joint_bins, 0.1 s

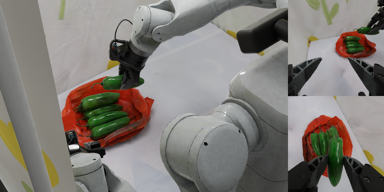R joints 6 -68 -20 -89 96 50 -9, 491 28 130, 30 25 -92, 86 -48 15, 40. L joints 119 -77 -122 -134 0 48 -46, 358 296 141, 78 -23 -58, -29 -96 -2, 79. Camera -296 558 1035, 55 -43 -71, -61 -79 0

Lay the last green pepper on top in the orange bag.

132 112 120 136 118 124 139 65 128 128 128 128 128 128 128 255
